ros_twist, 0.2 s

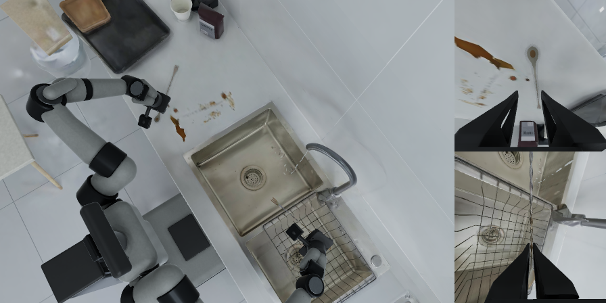R 505 -279 263, 41 35 -84, 83 24 50, 6. L 291 438 236, 18 14 -97, -56 83 1, 40. Camera 223 -163 1567, 14 22 -97, 85 -53 0

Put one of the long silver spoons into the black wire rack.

right_twist: {linear: {x: 0.062, y: -0.246, z: -0.032}, angular: {x: -0.15, y: 0.19, z: -0.61}}
right_gripper: {position: 0.000}
left_twist: {linear: {x: -0.008, y: 0.055, z: -0.105}, angular: {x: -0.01, y: -0.03, z: 0.41}}
left_gripper: {position: 0.042}
